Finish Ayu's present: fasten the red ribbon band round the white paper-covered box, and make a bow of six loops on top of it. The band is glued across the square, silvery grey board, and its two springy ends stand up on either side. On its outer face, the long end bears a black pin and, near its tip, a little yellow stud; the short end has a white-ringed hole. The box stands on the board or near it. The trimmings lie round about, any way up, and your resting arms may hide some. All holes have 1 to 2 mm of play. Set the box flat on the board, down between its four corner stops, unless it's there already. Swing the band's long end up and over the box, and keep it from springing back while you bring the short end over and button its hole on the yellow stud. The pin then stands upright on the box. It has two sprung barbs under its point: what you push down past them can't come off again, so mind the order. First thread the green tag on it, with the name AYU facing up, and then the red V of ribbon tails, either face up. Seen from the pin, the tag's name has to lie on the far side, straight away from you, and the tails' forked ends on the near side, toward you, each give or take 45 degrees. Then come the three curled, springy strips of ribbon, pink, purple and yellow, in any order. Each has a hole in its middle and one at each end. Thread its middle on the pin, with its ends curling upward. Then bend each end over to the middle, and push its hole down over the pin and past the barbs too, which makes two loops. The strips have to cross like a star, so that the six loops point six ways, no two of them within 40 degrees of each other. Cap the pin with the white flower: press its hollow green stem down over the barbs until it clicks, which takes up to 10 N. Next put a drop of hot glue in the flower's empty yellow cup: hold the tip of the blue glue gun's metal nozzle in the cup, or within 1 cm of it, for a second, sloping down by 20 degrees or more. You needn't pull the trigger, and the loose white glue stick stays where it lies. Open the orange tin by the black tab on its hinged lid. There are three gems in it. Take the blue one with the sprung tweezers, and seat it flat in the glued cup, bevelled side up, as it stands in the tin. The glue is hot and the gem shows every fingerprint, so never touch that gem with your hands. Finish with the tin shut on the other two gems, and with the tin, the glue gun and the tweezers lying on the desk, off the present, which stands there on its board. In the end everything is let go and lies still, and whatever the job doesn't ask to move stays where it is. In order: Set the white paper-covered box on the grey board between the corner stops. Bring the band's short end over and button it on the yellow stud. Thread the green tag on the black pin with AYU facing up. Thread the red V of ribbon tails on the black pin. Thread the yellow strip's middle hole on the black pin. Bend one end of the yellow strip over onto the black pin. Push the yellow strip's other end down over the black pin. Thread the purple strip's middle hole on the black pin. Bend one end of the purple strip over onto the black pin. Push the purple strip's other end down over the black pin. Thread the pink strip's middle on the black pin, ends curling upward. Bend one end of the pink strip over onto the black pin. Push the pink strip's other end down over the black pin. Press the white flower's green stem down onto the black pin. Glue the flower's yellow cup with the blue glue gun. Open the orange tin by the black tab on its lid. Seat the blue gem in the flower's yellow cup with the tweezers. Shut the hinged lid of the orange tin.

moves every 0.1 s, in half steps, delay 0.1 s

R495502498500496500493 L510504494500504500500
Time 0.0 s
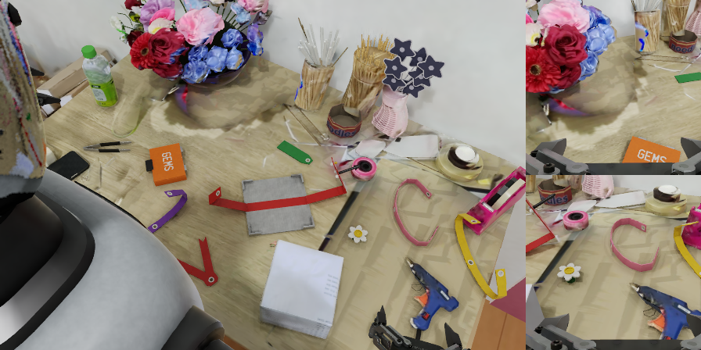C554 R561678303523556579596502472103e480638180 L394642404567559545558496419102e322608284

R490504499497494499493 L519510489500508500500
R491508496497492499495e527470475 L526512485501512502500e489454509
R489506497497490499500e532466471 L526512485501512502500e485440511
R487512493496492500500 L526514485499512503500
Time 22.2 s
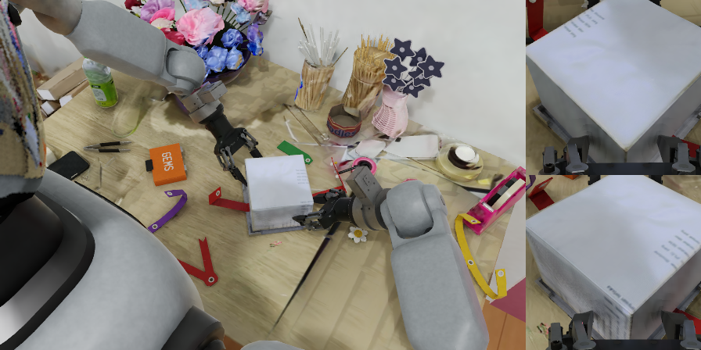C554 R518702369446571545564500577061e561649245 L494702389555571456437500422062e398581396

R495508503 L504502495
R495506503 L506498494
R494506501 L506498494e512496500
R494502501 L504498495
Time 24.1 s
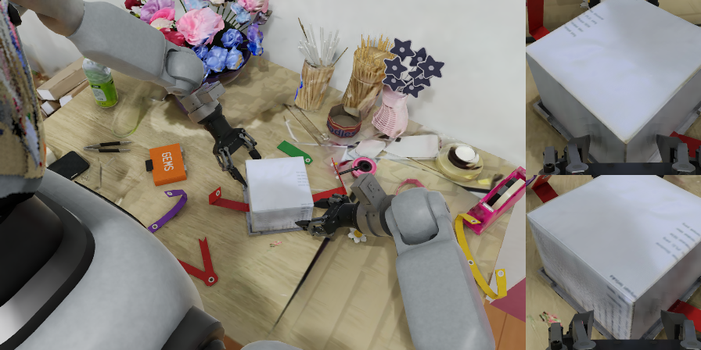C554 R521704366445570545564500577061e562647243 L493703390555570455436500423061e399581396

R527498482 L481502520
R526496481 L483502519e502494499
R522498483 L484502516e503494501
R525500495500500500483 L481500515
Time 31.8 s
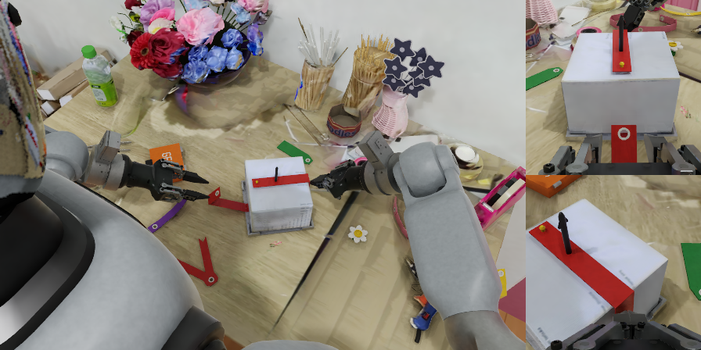C554 R524694382445571544562500578000e566641260 L468692374585552511513500401039e341586369

L520514503
L519514501
L516514500
L517514502
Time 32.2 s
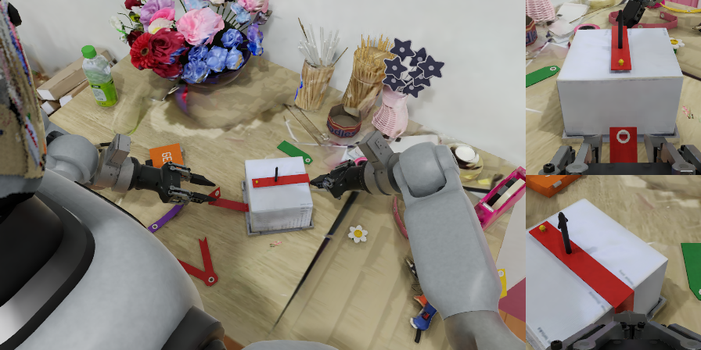C554 R524694382445571544562500578000e566642260 L472694374585552511513500401039e348585376

L512508500500500500484
L503502501502500499484
L500500500500500500488
hold
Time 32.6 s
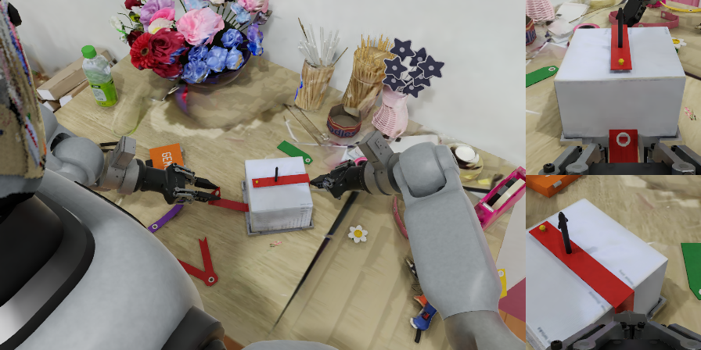C554 R524694382445571544562500578000e566642260 L473695374585551511513500401026e352585379

hold
hold
L513486502500500504507
L524472502499500510500
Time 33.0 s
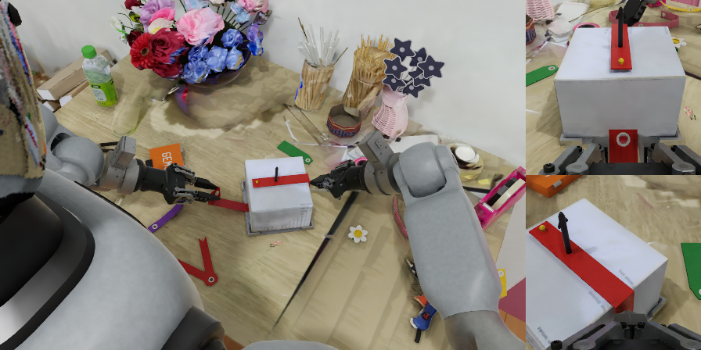C554 R524694382445571544562500578000e566642260 L473695375584554511513500401026e352584379

L539462503499500510500
L540464502500500512500
L533474502500500509500
L523482501500502504500
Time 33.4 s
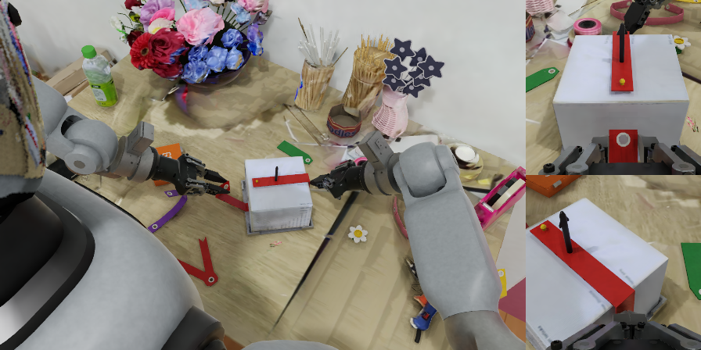C554 R524694382445571544562500578000e566642260 L480689376579560511513501401026e355581381

L515492498498500505500
L515492498
L515492498499502503500
L512494500
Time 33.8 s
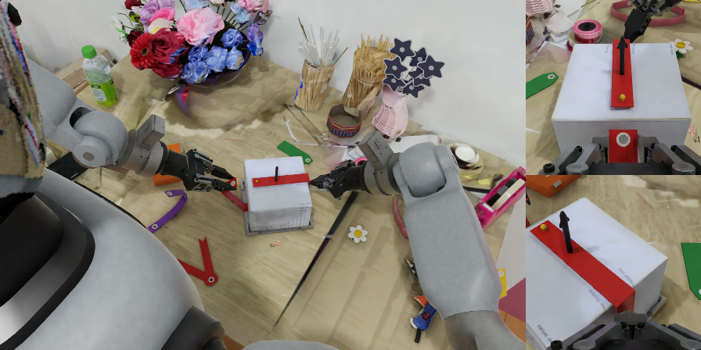C554 R524694382445571544562500578000e566642260 L483688376577563511513500401026e358579382

L509494500499500503500
L508496498
L511494499499500503500
L509494500
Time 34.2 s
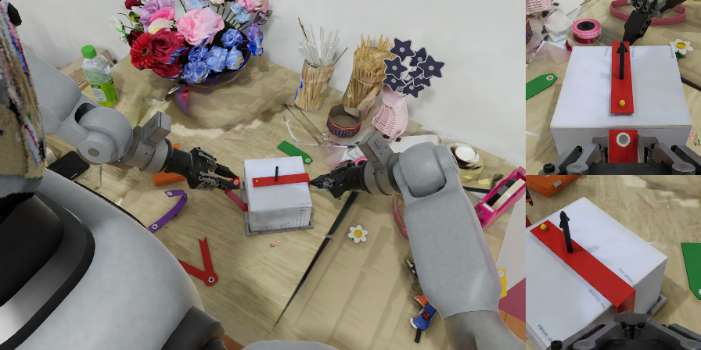C554 R524694382445571544562500578000e566642260 L484687376576565510513500401026e360578384

L509494500499502503500
L511496499
L512494500501500502500
L510496501
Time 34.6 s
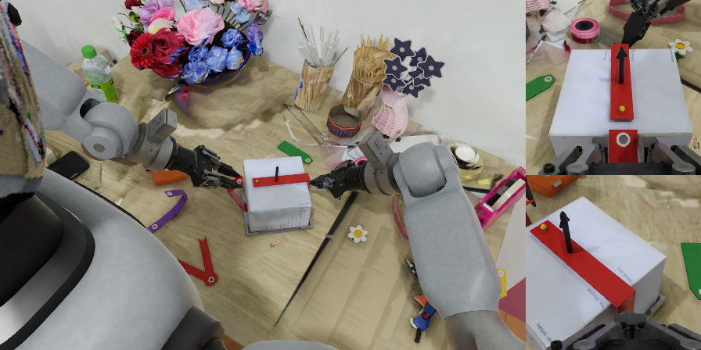C554 R524694382445571544562500578000e566642260 L486687376575566510513500401026e362577385

L510496501499500503500
L510496501
L510496501499500503500
L509496500
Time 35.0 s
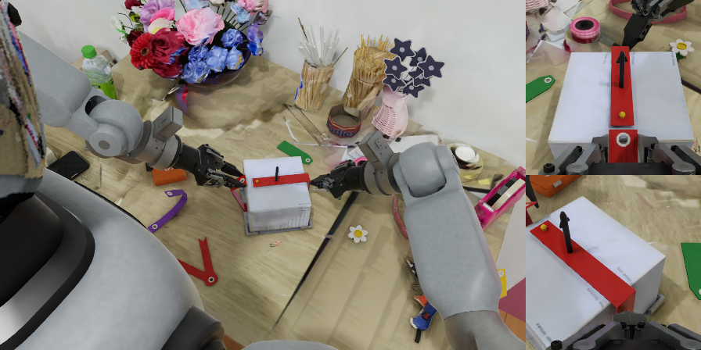C554 R524694382445571544562500578000e566642260 L488686376573568510513500401026e364576386

L504496500
hold
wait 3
L510500501500500504500
L517504502500500509500
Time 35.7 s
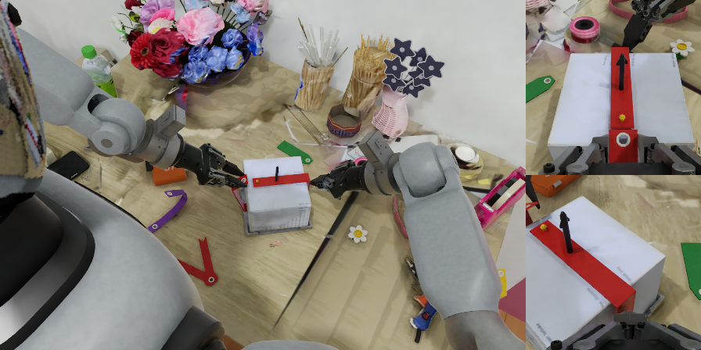C554 R524694382445571544562500578000e566642260 L489686376572569510514500401026e367575387

L522504502500502509500
L513506502
L510506501498500505500
L510508501498500508500
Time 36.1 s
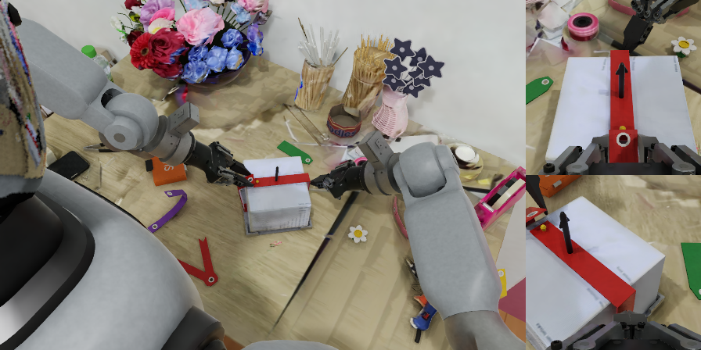C554 R524694382445571544562500578000e566642260 L492687377569572509513500401026e373573389

L513506502499500507500
L510506501499500507500
L505506502
L505504502
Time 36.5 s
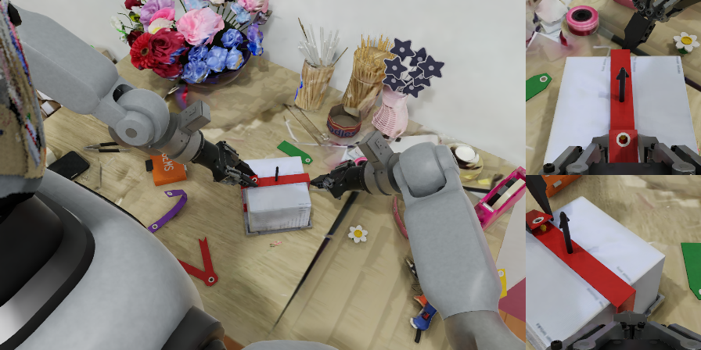C554 R524694382445571544562500578000e566642260 L494687377566575509513500401026e377572390

L507504501498500505500
L507504501499500507500
L508502502
L505502502499500503500
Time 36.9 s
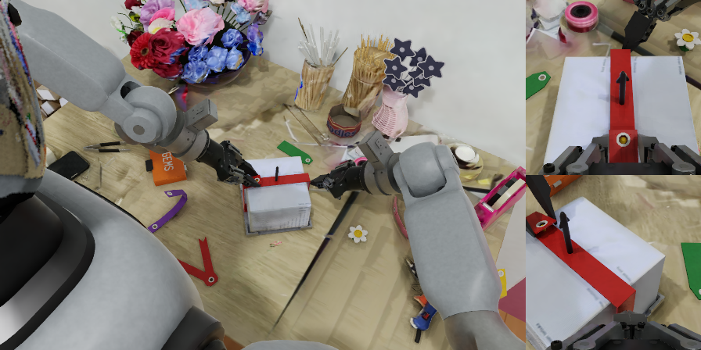C554 R524694382445571544562500578000e566642260 L496688377563577509513500401026e380571391

hold
hold
L500504500499500510500
L500508500497500520500
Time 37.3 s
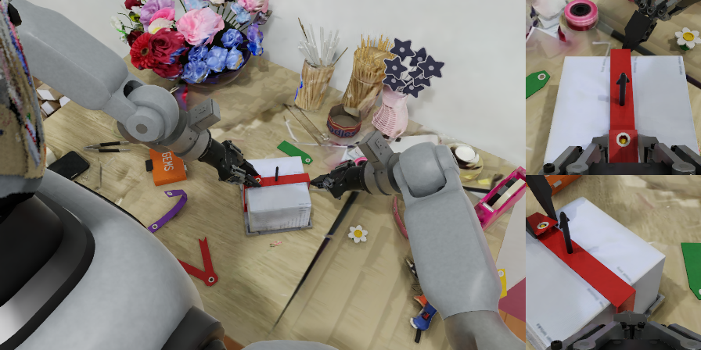C554 R524694382445571544562500578000e566642260 L496688377561579508513500401026e382570391

L503506501499500519500
L500506500499500519500
L498508501497502523500
L501506502498502517500
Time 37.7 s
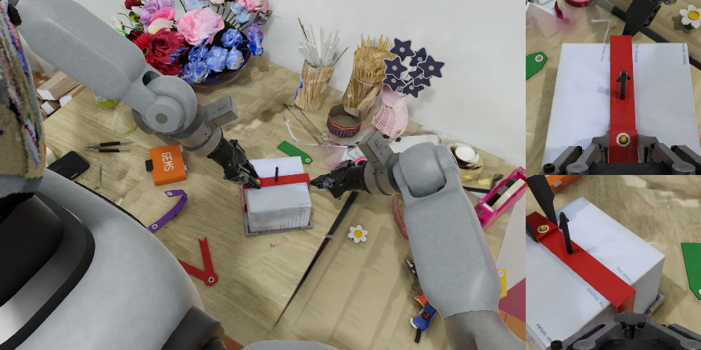C554 R524694382445571544562500578000e566642260 L495690377547588506513500401026e391566392

L499506503498500517500
L496508500497500523500
L497508502497500520500e566462490
L497508502499500510500e543470491
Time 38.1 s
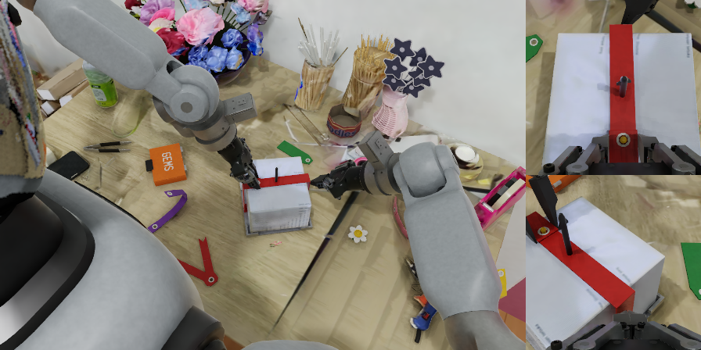C554 R524694382445571544562500578000e566642260 L495690377537593505513500401026e399563392

L494508501
L494506501
L494506501
L494506501
L494506501
L494506501
L494506501
L494506501501498502514
